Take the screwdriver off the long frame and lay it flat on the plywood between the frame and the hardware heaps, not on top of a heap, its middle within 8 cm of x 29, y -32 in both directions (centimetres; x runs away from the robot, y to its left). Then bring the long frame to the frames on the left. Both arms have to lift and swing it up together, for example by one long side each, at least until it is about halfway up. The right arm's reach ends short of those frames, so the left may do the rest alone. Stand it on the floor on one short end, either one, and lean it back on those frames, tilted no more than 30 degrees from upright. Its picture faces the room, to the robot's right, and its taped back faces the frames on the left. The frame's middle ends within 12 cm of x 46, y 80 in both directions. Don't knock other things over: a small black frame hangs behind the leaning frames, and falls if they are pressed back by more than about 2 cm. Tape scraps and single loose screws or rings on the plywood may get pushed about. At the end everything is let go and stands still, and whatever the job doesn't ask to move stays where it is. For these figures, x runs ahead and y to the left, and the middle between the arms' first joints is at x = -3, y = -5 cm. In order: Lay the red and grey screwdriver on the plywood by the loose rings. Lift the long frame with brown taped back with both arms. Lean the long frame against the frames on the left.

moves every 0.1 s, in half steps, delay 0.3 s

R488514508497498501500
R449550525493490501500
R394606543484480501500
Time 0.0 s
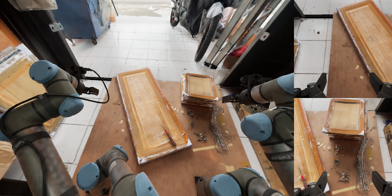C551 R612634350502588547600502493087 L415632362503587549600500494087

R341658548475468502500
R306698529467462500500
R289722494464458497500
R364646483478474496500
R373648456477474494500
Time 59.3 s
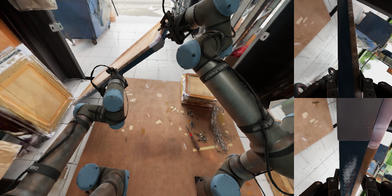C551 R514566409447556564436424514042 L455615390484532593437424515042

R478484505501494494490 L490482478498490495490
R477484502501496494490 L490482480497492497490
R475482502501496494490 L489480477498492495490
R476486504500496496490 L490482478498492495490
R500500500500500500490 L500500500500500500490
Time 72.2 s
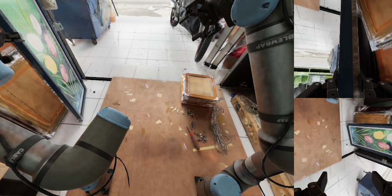C551 R534554377435572524427432508087 L351564384478546586404503474042

R504502495 L467498500502494492490
R503504497497498501500 L467500500502494492490
R503504499 L467500500502494492490
R501502498 L466500502500494491490
R501502498 L466500502501494489490
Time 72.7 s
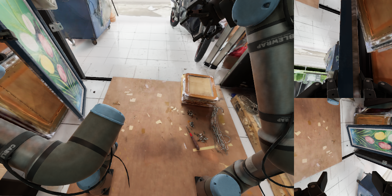C551 R535554377435573523427432507087 L343563384476547585406509469042

R502502496500498500500 L465500504501494489490
R502502496 L468500503502494492490
L468500503502494492490
L466502502502494492490
L463502503500494491490
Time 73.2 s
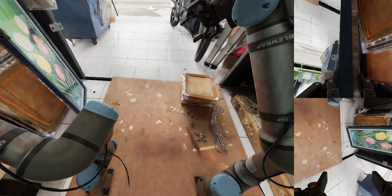C551 R535555376435573522427432508087 L336563384476548584408515465042

R503500499 L465502504500494491490
L465502504500496491490
L468502503500496491490
L467502505499496493490
L467502505499496493490
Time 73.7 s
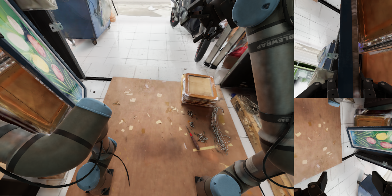C551 R536555376435573521427432507087 L329562385474549584410521461042

L465502504501496494490
L470504504502496492490
L479504503501496494490
L481504502
L481504502500498496490
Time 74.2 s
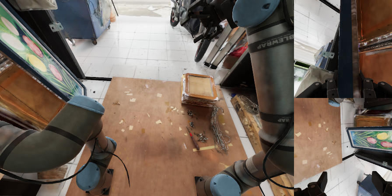C551 R536555376435573521427432507087 L322562385474550583413525458042

L479504503
L479504503501498494490
L480504504
L481504502
L488504503499500497490
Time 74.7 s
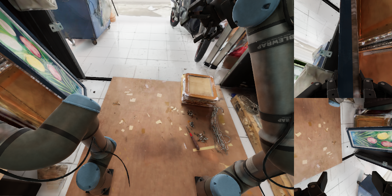C551 R536555376435573521427432507087 L317562385474550582415528456042

L488504503
L488504503500500496490
L488504503
L489504504
L489504504
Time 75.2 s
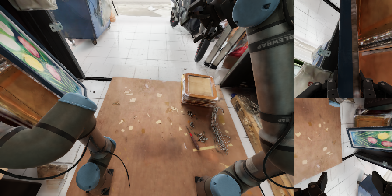C551 R536555376435573521427432507087 L314562386474551582416530455042

L490504502499498497490
L492506503
L493506501
L492504503
L492504503
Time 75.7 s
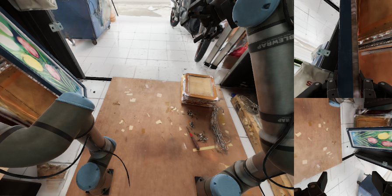C551 R536555376435573521427432507087 L312562386475551582416531455042

L493504501
L495506502501500498490
L493506501
L492504503
L492504503500500496490
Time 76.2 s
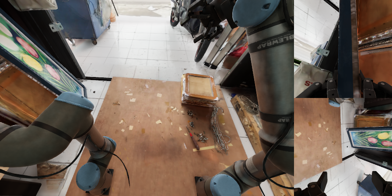C551 R536555376435573521427432507087 L311562386474552582417532454042

L492504503
L494506504
L493506501
L493506501
L495506502
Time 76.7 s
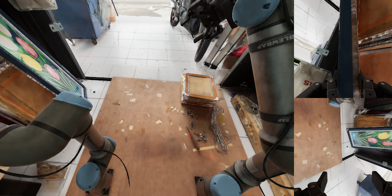C551 R536555376435573521427432507087 L309562386475552582418533454042

L497506503
L497506501
L497506501
L497504501
L497504501
L497504501
L499504502
L499504502
L499504502500500500540
L499504502500500500540
L499504502501500498540
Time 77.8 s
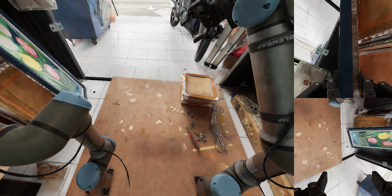C551 R536555376435573521427432507087 L309562386475552582418533454042

L500502500501500498536
L500502500500500500523
L498502499500500500510
hold
hold
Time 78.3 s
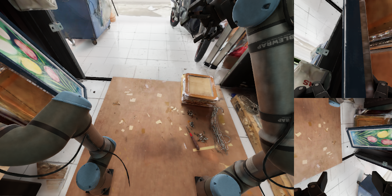C551 R536555376435573521427432507087 L309562387475551582418534454083

hold
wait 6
L496502498497500501500
L491504496
L484508492497498503500
L478510490497498503500
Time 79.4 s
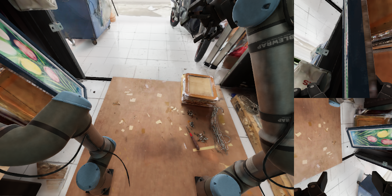C551 R536555376435573521427432507087 L308562387475551582418534454087

L474512490494498504500
L472512489494498504500
L475512488494498504500
L475512488494498504500
L475512488494498504500
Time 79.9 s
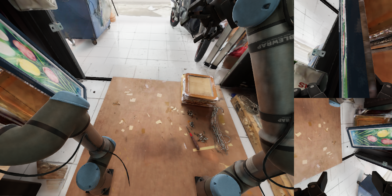C551 R536555376435573521427432507087 L305564385474553580418531452087

L475512488494498504500
L475512486494500504500
L475512486494500504500
L475512486493498506500
L477512487493498506500
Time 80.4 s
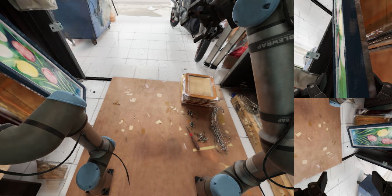C551 R536555376435573521427432507087 L299567382471557577418527449087

L477512487493498506500
L478512485492500503500
L476514485491498505500
L477514483491498505500
L479514484490498507500
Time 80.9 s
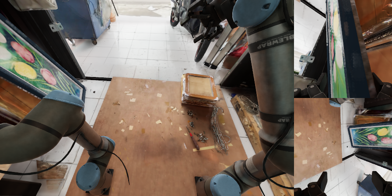C551 R536555376435573521427432507087 L293570379468560574418521447087

L482514483491500505500
L484514482489500506500
L485516480489500506500
L489516477486500507500
L494516475486502507500
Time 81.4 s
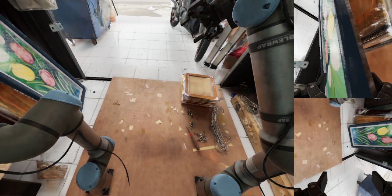C551 R536555376435573521427432507087 L289574375465564569417514445087

L499512478489502506500
L504504482490502507500
L506498487495496506500
L503496488495492506500
L506490487495488511500
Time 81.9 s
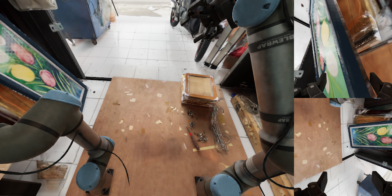C551 R536555376435573521427432507087 L287577370463568563417505445087

L505490485492484512500
L507488481493482515500
L505488480493480515500
L507486481492482516500
L507486481493482515500
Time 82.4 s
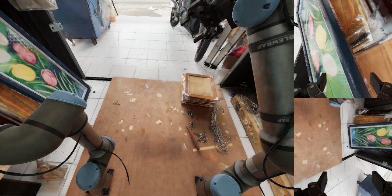C551 R536555376435573521427432507087 L288576367453568556421497438087

L520480490499488511500
L534474498506492505500
L552464507514494504500
L560458508516492503500
L566454509517492506500
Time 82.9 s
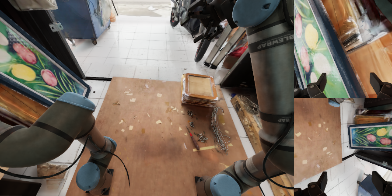C551 R536555376435573521427432507087 L290573363440565547431487429087

L567454507517494506500
L559460505515494505500
L550464506514494502500
L527480504508496502500
L513490501
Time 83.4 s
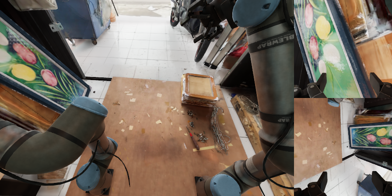C551 R536555376435573521427432507087 L302565365436558551435494425087

hold
hold
hold
hold
hold
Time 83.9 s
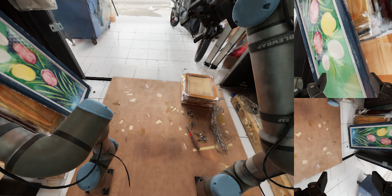C551 R536555376435573521427432507087 L308561366434554553437498423087

hold
hold
hold
hold
hold
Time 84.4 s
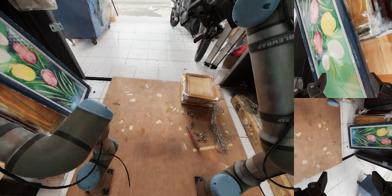C551 R536555376435573521427432507087 L308561366434554553437498423087

hold
hold
hold
hold
hold
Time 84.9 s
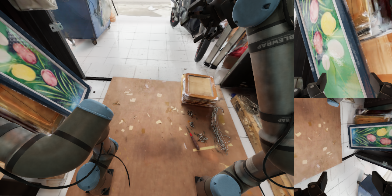C551 R536555376435573521427432507087 L308561366434554553437498423087

done
